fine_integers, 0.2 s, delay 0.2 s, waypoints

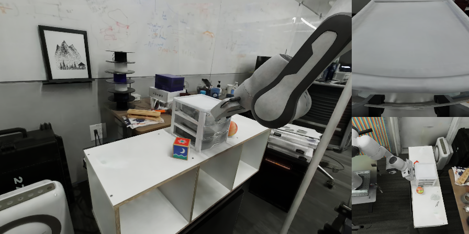R 617 -3 441, 61 0 -79, -2 -100 -1, 53. Camera 268 534 668, 71 -61 -37, -63 -78 7
61676,-314,44108,-29692,365,-10122,5338

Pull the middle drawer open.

58863,-612,41108,-29693,365,-10148,7771
